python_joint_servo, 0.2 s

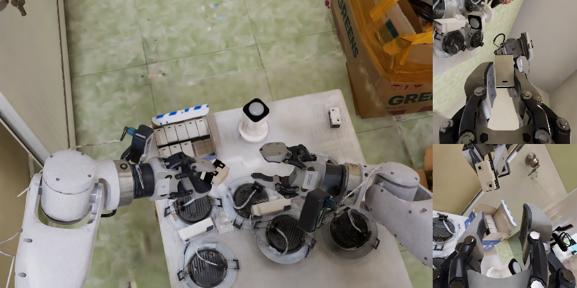R joints -69 -44 41 -77 -99 -9 -54, 435 -89 226, 32 94 14, 63 -32 71, 44. L joints 74 -80 -73 -86 -3 36 -69, 429 2 238, 12 -91 -40, 42 -32 85, 23. Camera 130 34 1128, 37 -5 -93, -15 -99 0
right.servo_j([-1.213, -0.769, 0.718, -1.340, -1.720, -0.155, -0.938])
right.gripper.move(0.044)
left.servo_j([1.291, -1.395, -1.281, -1.505, -0.055, 0.632, -1.207])
left.gripper.move(0.023)

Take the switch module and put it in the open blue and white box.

right.servo_j([-1.338, -0.713, 0.783, -1.431, -1.545, -0.155, -0.735])
right.gripper.move(0.046)
left.servo_j([1.259, -1.352, -1.205, -1.551, 0.066, 0.583, -1.145])
left.gripper.move(0.007)
